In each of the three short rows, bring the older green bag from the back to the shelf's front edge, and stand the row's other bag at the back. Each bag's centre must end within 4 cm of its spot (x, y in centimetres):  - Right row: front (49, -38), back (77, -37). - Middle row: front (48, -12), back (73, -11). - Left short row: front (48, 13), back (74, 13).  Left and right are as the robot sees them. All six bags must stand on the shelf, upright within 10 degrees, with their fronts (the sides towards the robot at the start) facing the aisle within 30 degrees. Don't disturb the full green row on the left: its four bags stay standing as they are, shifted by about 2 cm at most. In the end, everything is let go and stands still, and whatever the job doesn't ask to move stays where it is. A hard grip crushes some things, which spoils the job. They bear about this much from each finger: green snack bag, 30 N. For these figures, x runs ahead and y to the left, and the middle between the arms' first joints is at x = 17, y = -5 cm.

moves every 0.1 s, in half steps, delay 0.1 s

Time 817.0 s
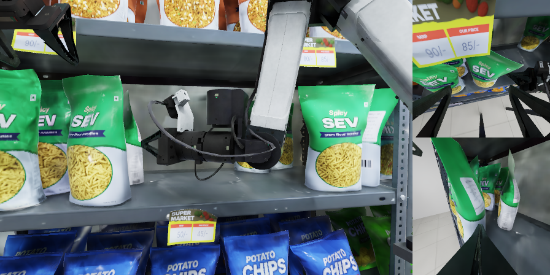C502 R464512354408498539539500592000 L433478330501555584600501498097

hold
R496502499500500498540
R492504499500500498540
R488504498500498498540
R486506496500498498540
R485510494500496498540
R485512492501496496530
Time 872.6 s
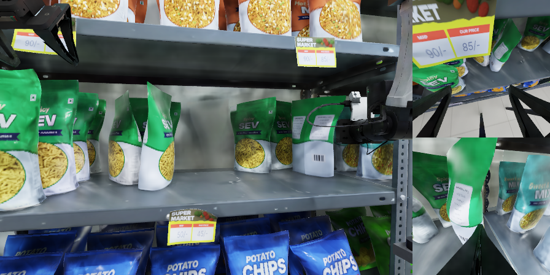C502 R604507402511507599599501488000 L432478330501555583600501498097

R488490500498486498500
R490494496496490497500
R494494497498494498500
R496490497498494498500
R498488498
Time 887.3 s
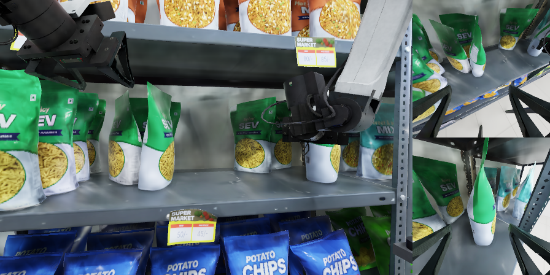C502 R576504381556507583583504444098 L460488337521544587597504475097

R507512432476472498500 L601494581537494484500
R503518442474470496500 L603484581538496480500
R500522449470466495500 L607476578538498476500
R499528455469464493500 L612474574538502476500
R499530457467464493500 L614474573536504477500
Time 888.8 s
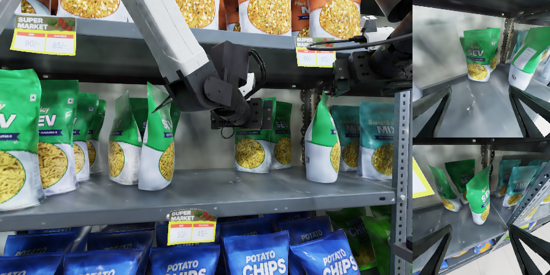C502 R585482359514538591599499485098 L530499384536510593593502464097

R458488473465448503500 L610500586513512494500
R455490475469452503500 L597506590511508498500
R457494475477456504500 L574514584508504501500
R459494477483462505500 L552526583503502507500
R462498482489470506500 L525534571501500508500
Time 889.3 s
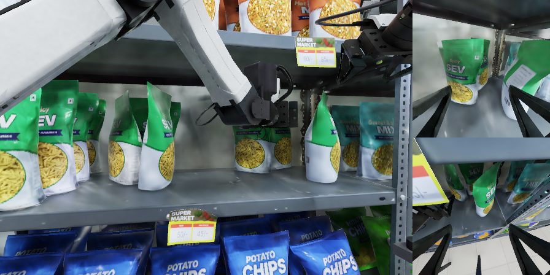C502 R584478357501552586600497501098 L549496398539499592592498461097

R466500486493476505500 L513536561498498510500
R471500489497482506500 L506538539496500510500
R477498490499486506500 L504534523496502510500
R479496493499488506500 L504532513496502510500
R481496493501490506500 L504530511496504510500
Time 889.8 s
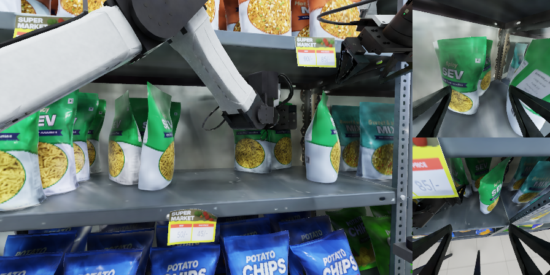C502 R582478355494555583600497509098 L551497406537498593593499463097

R485494496501492506500 L502530511497502508500
R490496496501496504500 L502530511497502508500
R494496497 L500526510497502508500
R498496498 L501518506497502506500
L499506504
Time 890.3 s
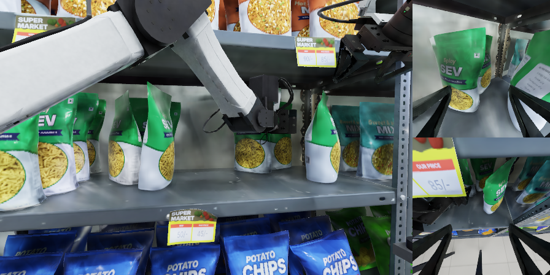C502 R580478355490556583599500512098 L552501407538501592592502462097

L502496500
L502494498
L502496498
hold
hold
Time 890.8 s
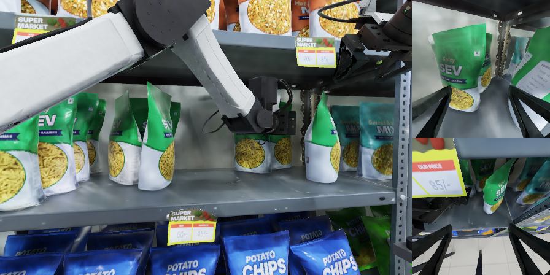C502 R580478355490555583599499512098 L552501407539501592592502461097

hold
hold
L503498519502494498500
L508498538502490498500
L506504564502482498500
L495516580500478502500
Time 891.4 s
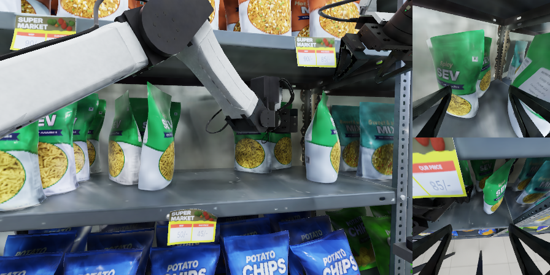C502 R580478355490555583599500512098 L555498410538498592592500462097

L481524582497476506500
L470532576495476507500
L462530559493476509500
L463526543493478507500
L459524530493478507500
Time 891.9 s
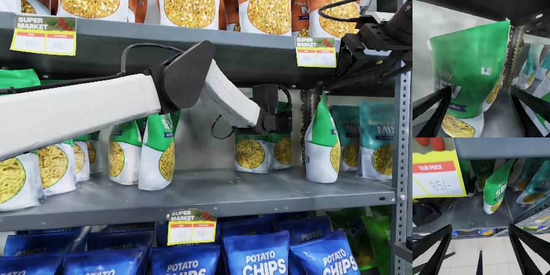C502 R580478355490555583599500512098 L554498424530495595596500470097

L456520525495476505500
L442518523497472506500
L430518523497470504500
L412518519497470504500
L399514510500470502500
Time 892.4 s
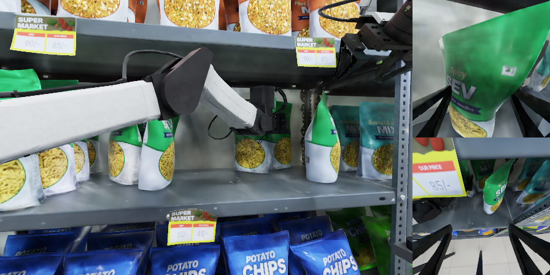C502 R580478355490555583599500512098 L548503428520498598598502480097

L387488500502474498500
L377436497511478492500
L401398501519480485500
L413390502521484483500
L422404496521488483500
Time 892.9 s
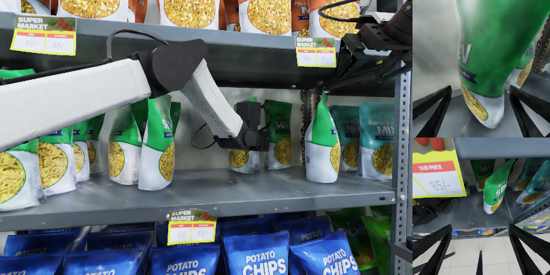C502 R580478355490555583599500512098 L534513427513505599599508487097

L435432490516490486500
L448438498514492488500
L468446507514492488500
L482454513512494490500
L495466519509494491500
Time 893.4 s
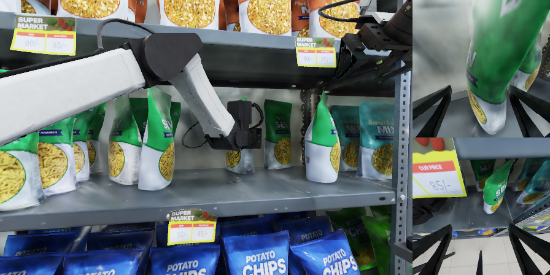C502 R580478355490555583599500512098 L528512426511502599599506489097

L506476527507494491500
L516512529503494494500
L522554528494494501500
L522582526487494504500
L519584521487496506500
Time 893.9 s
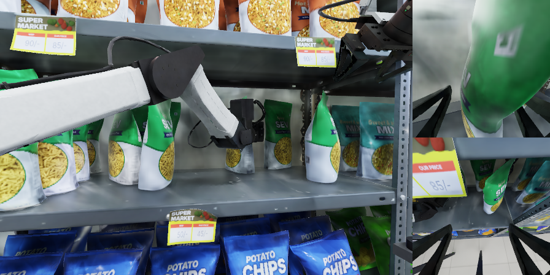C502 R580478355490555583599500512098 L532507432510494599599500490097

L512566512487496504500
L505554507489496502500
L503540505492496501500
L501536504492496499500
L501540504492496501500
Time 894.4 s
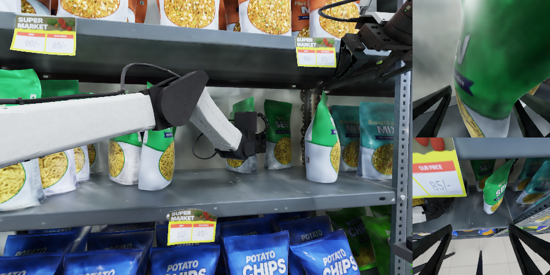C502 R580478355490555583599500512098 L534516435511498599599502490097

L498538502492496501500
L498538502492496501500
L496538501492494501500
L496540501492494501500
L494544501492494501500
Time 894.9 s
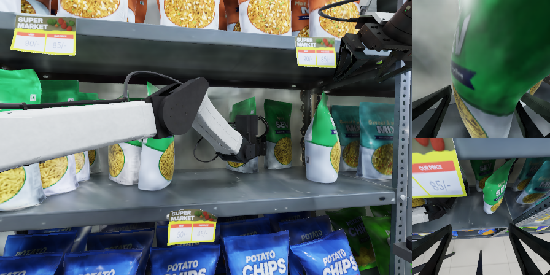C502 R580478355490555583599500512098 L535519436511498599599502489097

L492542501492494501500
L492538501491494503500
L492534499491494503500
L492532499491494503500
L490532498493494503500
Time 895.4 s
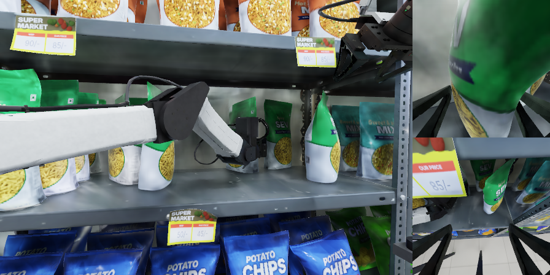C502 R580478355490555583599500512098 L535520436511499599599501489097

L490532498493494503500
L492530499493494503500
L492528499493496503500
L492526499493496503500
L492520501495496503500
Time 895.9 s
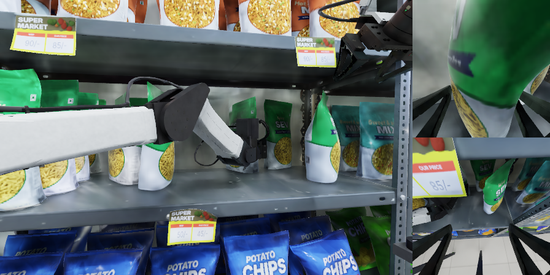C502 R580478355490555583599500512098 L535522436510500599599500490097

L492518501495496503500
L492516501497498504500
L494514501
L496512501
L496510501
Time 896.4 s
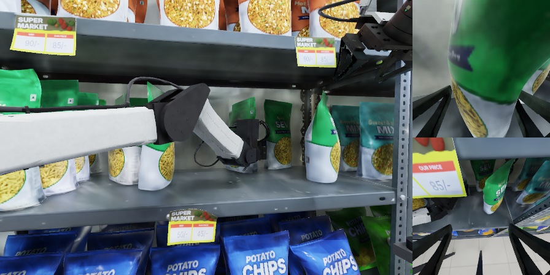C502 R580478355490555583599500512098 L535523436509501600600500491097

L496510501
L496508501
L496504501
hold
L498496502
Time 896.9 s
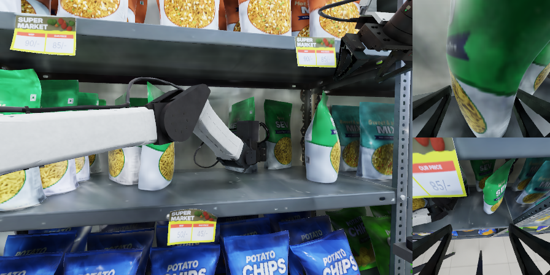C502 R580478355490555583599500512098 L534524436509502600600502491097

L500492502
L500492502
L500492502
L500490502
L500492502
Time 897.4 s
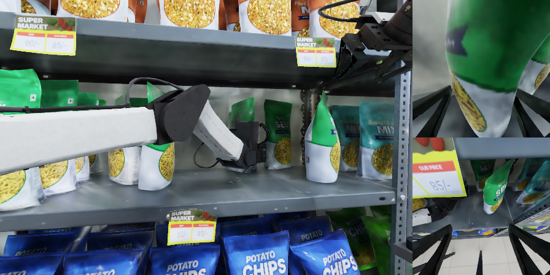C502 R580478355490555583599500512098 L534525436509503600600503491097

L500490502500500498495
L500492502500500498495
L500492502500500498490
L500490502500500498490
L500490502502500498490
L502490500502500498490
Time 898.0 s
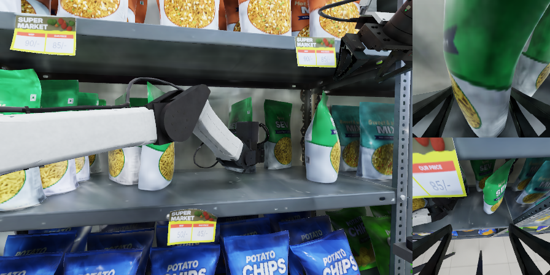C502 R580478355490555583599500512098 L534525436508503600600503492085

L502490500502500498490
L502490500502500498490
L502490500502500498490
L502490500502500498490
L502490500502500498490
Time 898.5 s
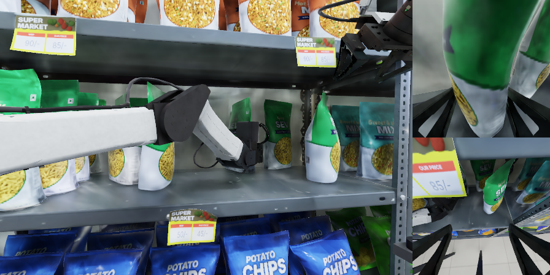C502 R580478355490555583599500512098 L534525436508503600600503492076

L502490500502500498490
L502490500502500498495
L502490500502500498495
L502490500502500498495
L502490500502500498505
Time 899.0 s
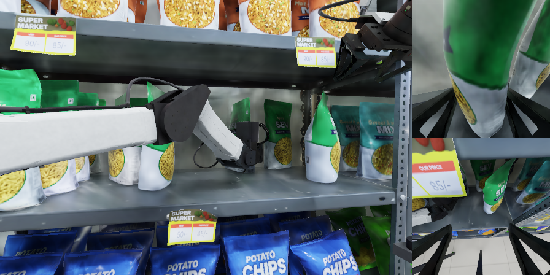C502 R580478355490555583599500512098 L534525436508503600600503492075

L502492500
L502492500
L500490500
L500492500
L500492500
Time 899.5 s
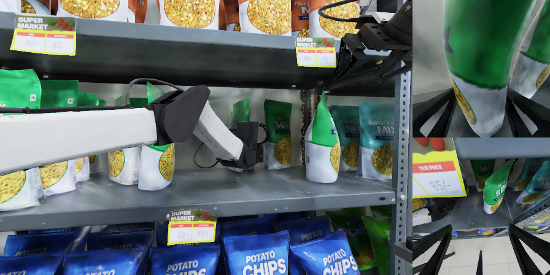C502 R580478355490555583599500512098 L534525436508503600600503492075

L500492500
L502492500
L500492500
L500492500
L500492500
L500492500
L498492498
L497492493
L493490491
L491490491
L488490488
L488488488
L484486485
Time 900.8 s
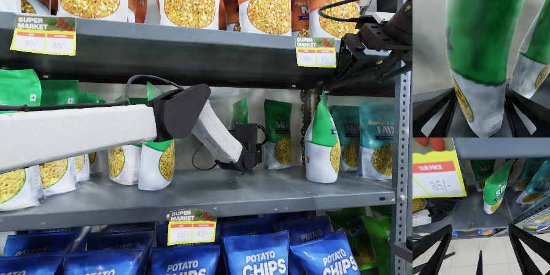C502 R580478355490555583599500512098 L533525434508500600600501492073

L482484487495498503505
L476482484
L473482482498496502500
L463480478498494502505
L457478477500494500500
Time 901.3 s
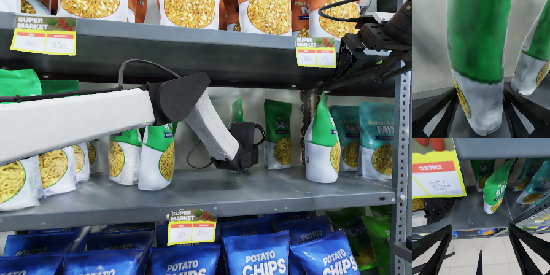C502 R580478355490555583599500512098 L529525431508502600600502492070

L443478475500490500500
L433478475500488500505
L419478475500486500500
L406478477500482500500
L390478481500478500505
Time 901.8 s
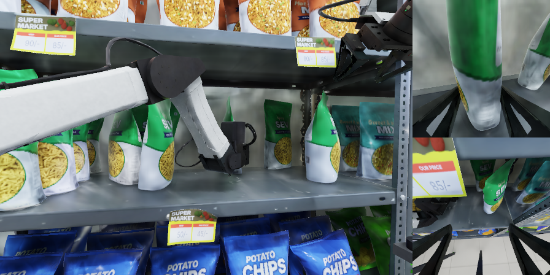C502 R580478355490555583599500512098 L519525427505502600600503495066

L377480483500476498500
L379482487500476498500
L388484490500476498505
L416482491500482498500
L441480489501486496505
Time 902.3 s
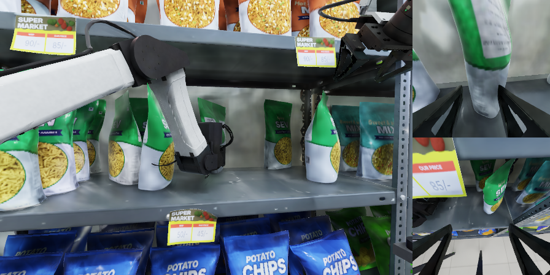C502 R580478355490555583599500512098 L496527425491504599599504509058

L500500500500500500505
L500500500500500500500
L504496501500500500505
L503504496
L503506496498502500505
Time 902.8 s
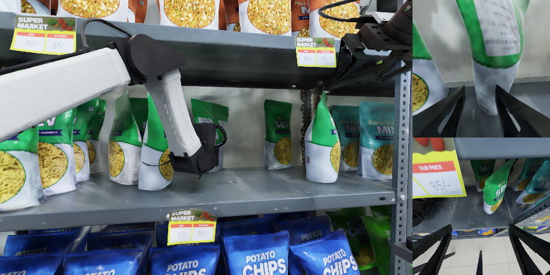C502 R580478355490555583599500512098 L493527426489503599599504511050

L503506496498502500505
L503506496
L503506496498500500505
L503506496
L503506496498500500505
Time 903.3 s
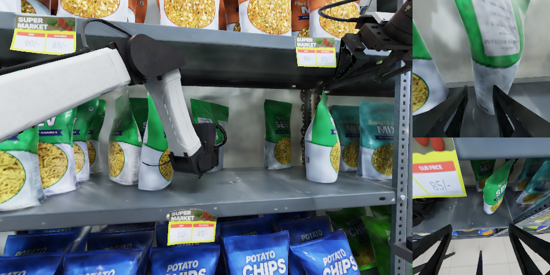C502 R580478355490555583599500512098 L493527426489503599599504511043

L503506496498500500505
L503506496
L503506496498500500505
L503506496
L503506496498500500505
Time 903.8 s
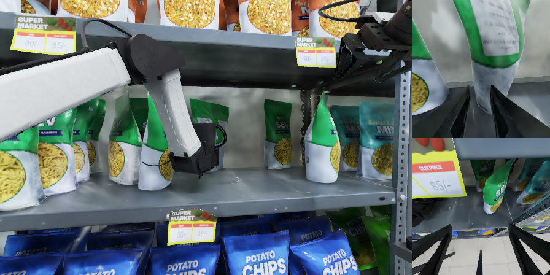C502 R580478355490555583599500512098 L493527426489503599599504511034

L503506496498500500505
L503506496
L503506496498500500505
L500504498
L500504500498500502505
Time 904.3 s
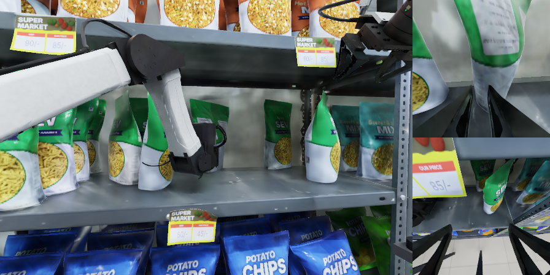C502 R580478355490555583599500512098 L493527426488503599599504511026

L500502500500500502505
hold
L500502500500500502505
hold
L500502500500500502505
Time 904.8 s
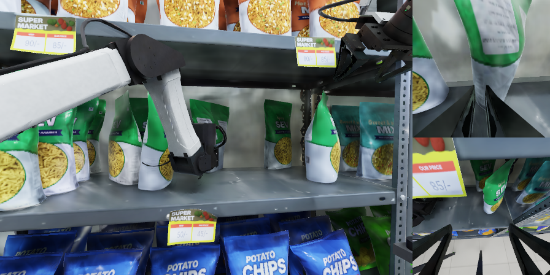C502 R580478355490555583599500512098 L493527426488503599599504512017

L500502500500500502505
hold
L500502500500500502505
hold
L500502500500502500505
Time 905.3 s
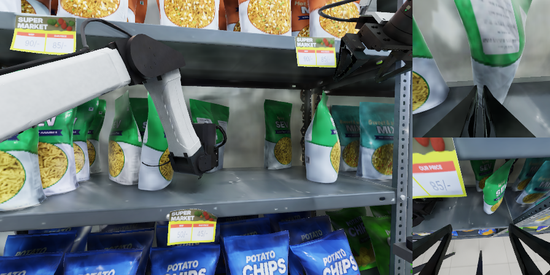C502 R580478355490555583599500512098 L493527426488503599599504512009

L500502500500502500505
hold
L504500499500502500505
hold
L502500500500502500505
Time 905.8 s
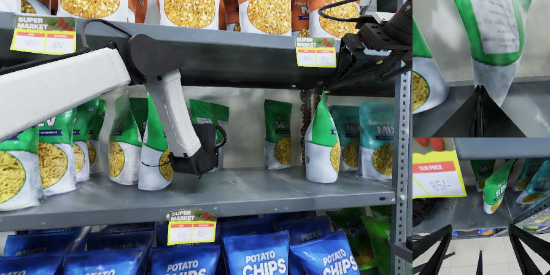C502 R580478355490555583599500512098 L493527425488504599599504512002

L502500500500502500505
hold
hold
R495510503504500501500 L502498500500500498540
R491518507508502501500 L502498500501500496540
R484536514514506502500 L503494482501500496540
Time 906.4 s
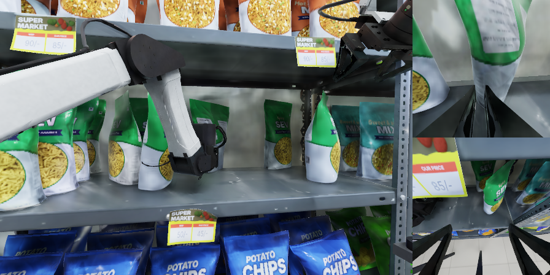C502 R579477354489553584599499514098 L493528425488504599599504512039

R483554520518514503500 L503490466499500496540
R484562526524520504500 L507478442499500496540
R491556533530528505500 L517442428506500491530
R496550540533536507500 L520402412510498485515
R497544544537540508500 L517384404515496482505
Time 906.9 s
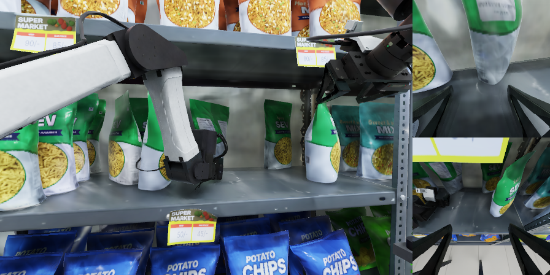C502 R571490356487546588599497517098 L493536414490514599599512508095

R496536548539540508500 L507382394513494480500
R498526548539542510500 L498390386509494481500
R496518550535540510500 L482398382505494483500
R491516547531536509500 L472402382502496484500
R489512545527532508500 L459412390498496486500
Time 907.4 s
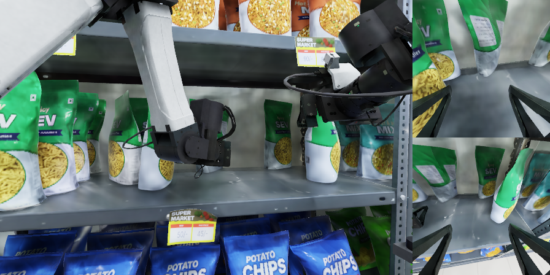C502 R564502364501530595600494501098 L495519388495514599600507504097

R488508541527530510500 L451424397494496489500
R488504539526528512500 L440436406491496491500
R486508536526526512500 L433444411489496494500
R486508536525524510500 L426452416488496496500
R484506536525524510500 L424458419486498498500
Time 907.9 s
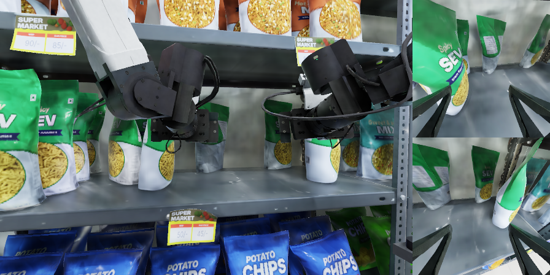C502 R559508372513522597599492489098 L485506370497517598600502502097

R482502538525524510500 L421464423484498501500
R475498543525526510500 L420470427481500503500
R465496553527528508500 L422478429479502505500
R462502559525530506500 L422488429477504506500
R459514566524534502500 L418496430472506508500
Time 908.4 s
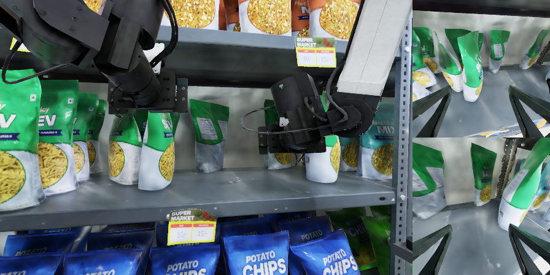C502 R550514383526512596597495474098 L469491354499521598600499502097

R456520572520536499500 L416498432470506508500
R452526584519542497500 L414498432468506509500
R453532590513546494500 L416490432467508507500
R467534596507548491500 L418474432467508505500
R479536596500548488500 L418468430465508505500
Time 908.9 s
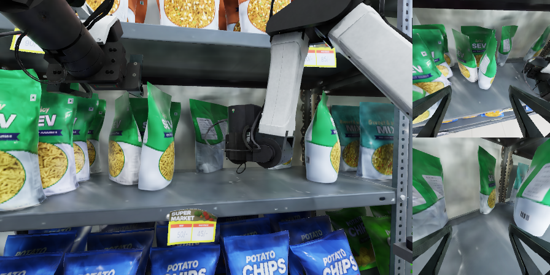C502 R535517400544500590590503456098 L452487344498532595600500502097

R503532598492548487500 L431476437465512505500
R514532601486546484500 L444486443465514505500
R530530590482540483500 L465494452467518503500
R540538579479532478500 L481488456474522500500
R560538570477528478500 L495482465480522499500
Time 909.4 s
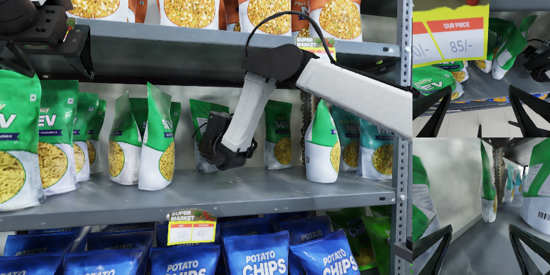C502 R533516423569497573572510432098 L433480334493549587600502507097

R574532572479524478500 L502482474484522498500
R583526566481520479500 L511484480488522496500
R586524560485514479500 L509482483492518497500
R568530545485508479500 L514482488498516498500
R549534538485500479500 L518480491502514498500
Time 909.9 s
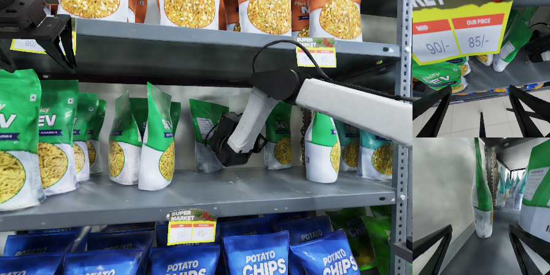C502 R549514435580496560561507421098 L430480331497557582600502502097

R522536528485496481500 L515480492504510499500
R507536521486492484500 L511478494504506499500
R497536518486492484500 L509478495504504499500
R498536516486492484500 L507476495506504499500
R498538516486492486500 L507480497506504499500
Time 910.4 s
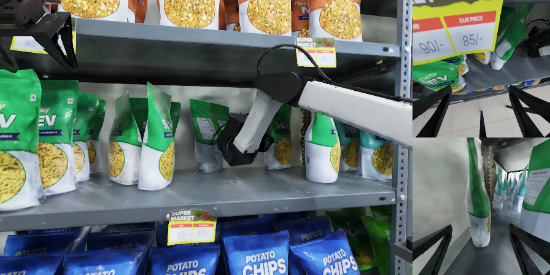C502 R552513436581495559559506420098 L432480331500557582600501499097

R498538516486492486500 L504488499
R498536512486494486500 L502494498
R499530508487496490500 L500496498
R499520504491498493500
R500506502494500497500
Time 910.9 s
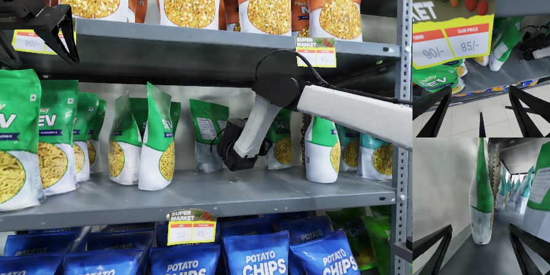C502 R551517438578493562562499422098 L433478330502556583600501497097

hold
R504502499
R505500497
R505498497
R503496496
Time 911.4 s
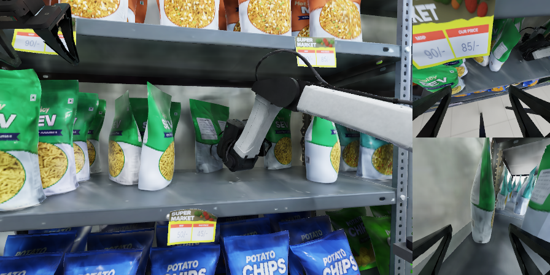C502 R551519438577494563563496422098 L433478330502555583600501497097

R502494498
R502494498
R502494498
R502494498
R517492507502502500500
R532488515504502499500
R552486528
R561484540505502497500
R556484545
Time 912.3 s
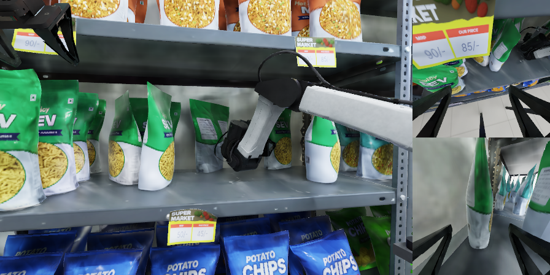C502 R559519441580493560560496420098 L433478330502555583600501497097

R545482548
R531480547504492501500
R523478548504492503500
R519476546505492505500
R516470541505494507500
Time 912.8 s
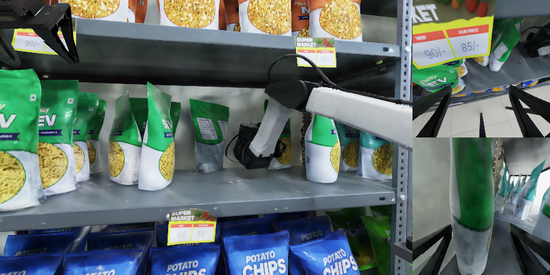C502 R569521447580494560559493420098 L433478330502555583600501497097

R507468532507494505500
R499464522507494505500
R491456517511494506500
R490454513512496504500
R492450511514496504500
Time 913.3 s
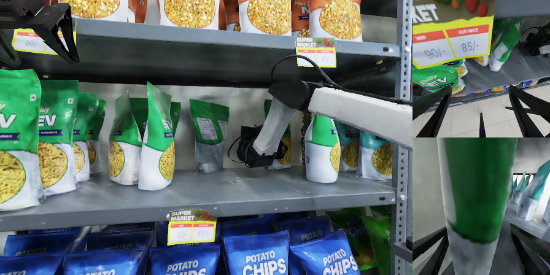C502 R571524450579496561560491421098 L433478330502555583600501497097

R492450511514498504500
R493452509512498504500
R495458507510498504500
R495470503508500503500
R498484502
